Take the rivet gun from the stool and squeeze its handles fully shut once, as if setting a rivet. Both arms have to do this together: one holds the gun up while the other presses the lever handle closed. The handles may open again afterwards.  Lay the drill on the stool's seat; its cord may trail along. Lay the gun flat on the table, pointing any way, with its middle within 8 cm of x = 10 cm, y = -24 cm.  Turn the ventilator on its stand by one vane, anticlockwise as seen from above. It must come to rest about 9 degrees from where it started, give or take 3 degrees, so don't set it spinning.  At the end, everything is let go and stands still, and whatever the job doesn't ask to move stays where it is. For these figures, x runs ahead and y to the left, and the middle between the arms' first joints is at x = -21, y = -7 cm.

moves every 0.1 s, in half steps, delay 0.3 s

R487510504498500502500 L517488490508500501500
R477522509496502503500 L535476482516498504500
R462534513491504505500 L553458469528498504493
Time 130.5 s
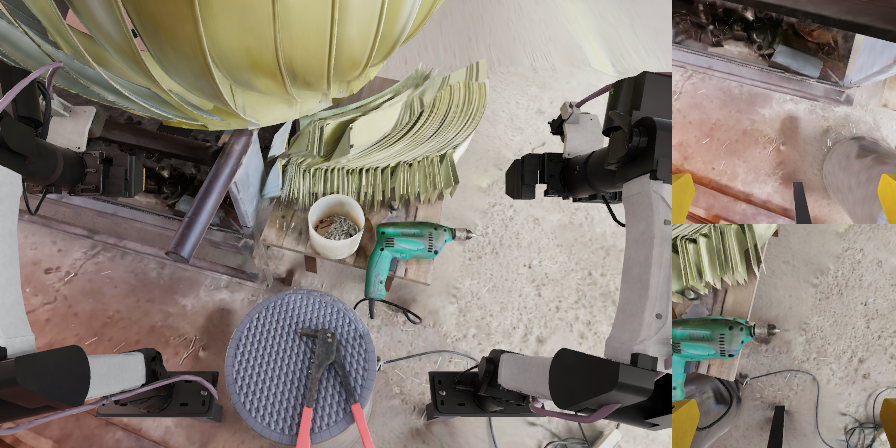C560 R587634349498589546600502501094 L410634346499589546600501502094

R456540514491508505500 L556444459536496503493
R455542516491510505500 L554442455536492501500
R470530510493510505500 L534460470524490499500
R471530508494512503495 L530466470521492495500
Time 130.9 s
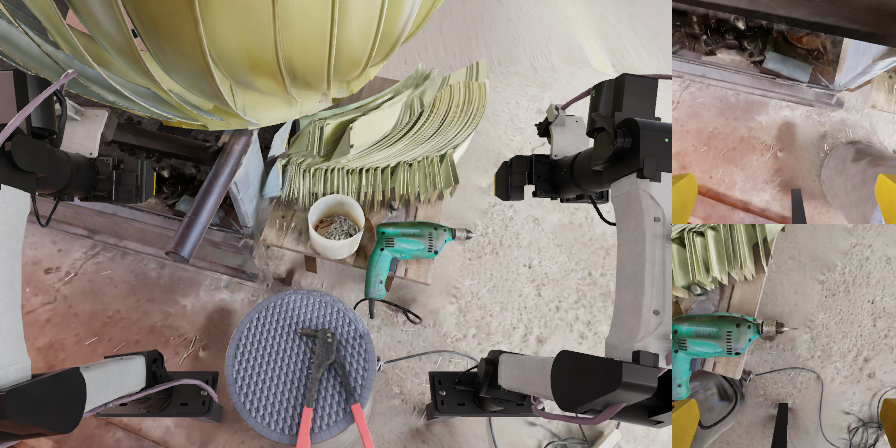C560 R581638350496590543600503503094 L418630342499583555600502498088

R465534507494512503495 L535466464521494493500
R457540506492510503500 L546456454525498491500
R469532504494510503500 L529460461523496491500
R469532504494512501500 L527466463518496488494
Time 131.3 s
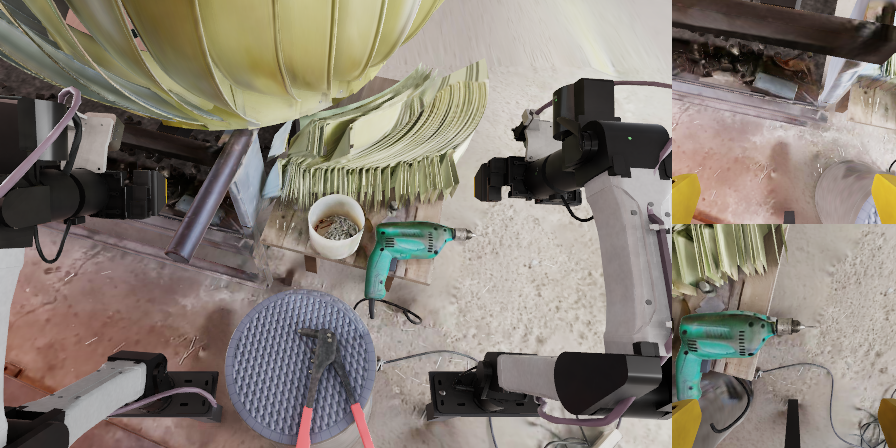C560 R576642351495591540600505501091 L425625337500577564600502497088

R463534503494512501500 L536468458514502488494
R456540500494512501500 L547466450512508485500
R470532500496512501500 L527464461514500486500
R470532498496512499500 L530462468510500485500
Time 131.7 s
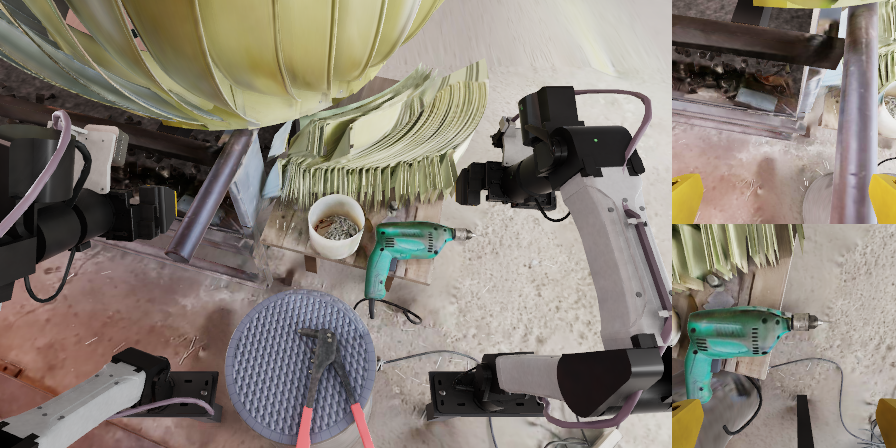C560 R568648352495593536600506499090 L435619328509570571599497490083

R464534497496512499500 L542470469502506488500
R454542494494510499500 L560474470497512490500
R472530496494510499500 L540480485499504490500
R473530494496512497495 L544492490495500493493
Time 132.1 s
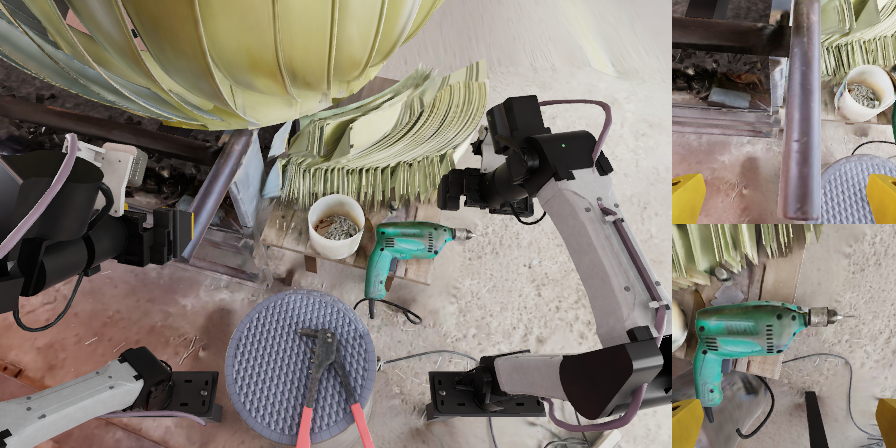C560 R562654351495594534600506497090 L444617320520569570597493479083

R469532492498512498495 L550498486490502497493
R459540487496510497500 L569504483486508498500
R473530490498512498500 L554502491490504499500
R473532490498512498500 L550508488490502499500
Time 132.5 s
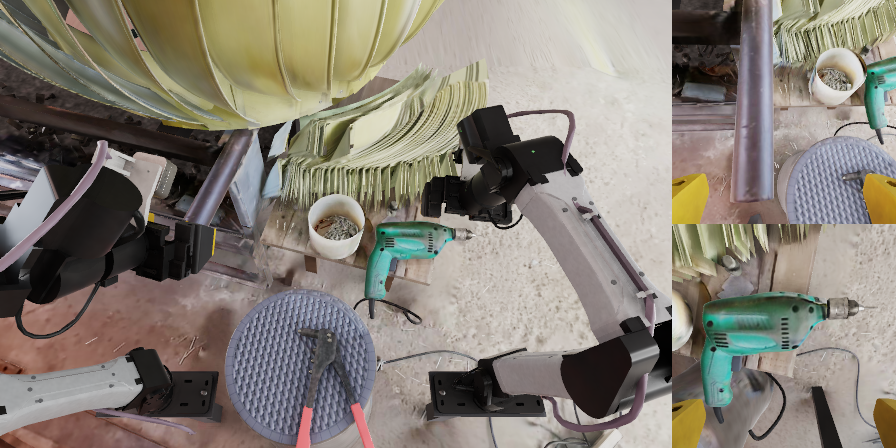C560 R556659350496595531600505496085 L453618316525573563595492471076

R469534488499512496500 L555514483486502500500
R462540481499510496500 L565520478484504500500
R474532486499510496500 L550510484488502496500
R476530485501512496500 L551520480484502498494
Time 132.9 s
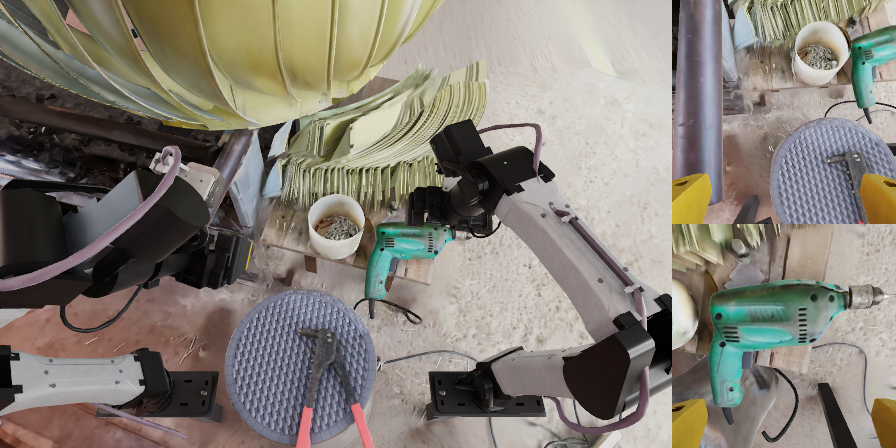C560 R550664347498595530600504494085 L464623314524580555594495467076

R474534484503512496500 L553524477482500500494
R467540477501512496500 L564536474480502501500
R478530483501512496500 L551526479484500500500
R478530481503512496500 L547530478482498500500
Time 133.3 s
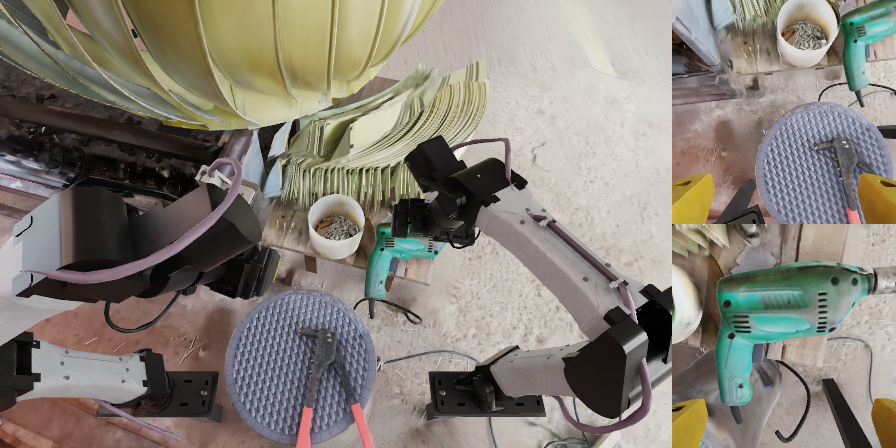C560 R544669344499596529600503493085 L473628312521586547594496465071

R477532479505512495500 L552538477480496499500
R472540470503510494500 L560552474477496503500
R481530479503510496500 L547540478482496502500
R493518491503510496500 L541548477479494503500
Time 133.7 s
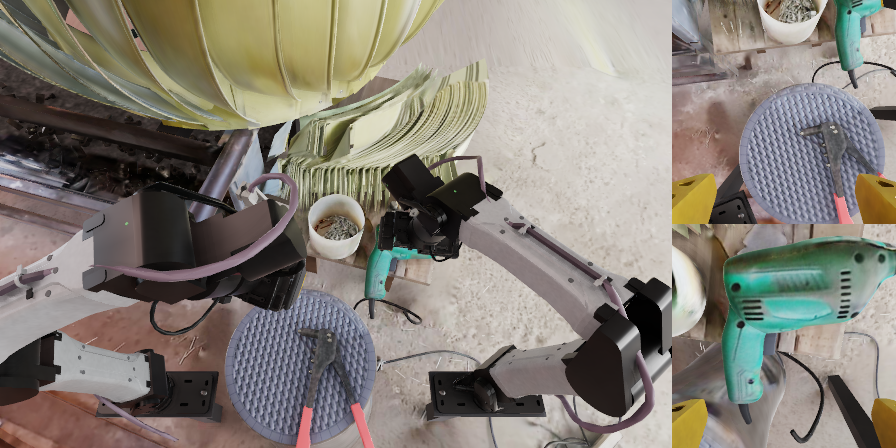C560 R540674340501596528600501491085 L479635309517590540594497466071

R502506502504510499500 L542556475477492505500
R501504504504508499500 L548570472475490507500
R501504504504506499500 L537556477479492505500
R502504502 L533556476479490505500
